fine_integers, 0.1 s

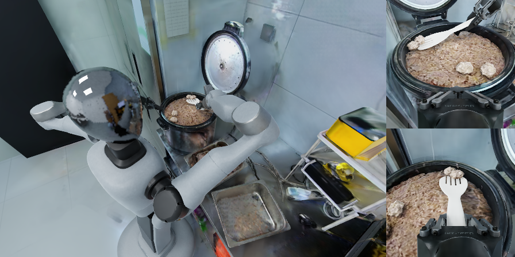R 548 156 313, 33 62 -71, 87 -49 -3, 34. L 386 342 289, 62 -50 -61, -63 -78 -1, 0. Camera -105 -402 1019, 50 47 -73, 68 -73 0
54825,15586,31315,-22376,-12848,-8927,3394,38600,34203,28870,24340,-8631,12089,0

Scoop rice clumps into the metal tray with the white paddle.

54512,15893,31608,-22516,-11890,-8137,0,38389,34402,28285,24466,-8552,11867,0
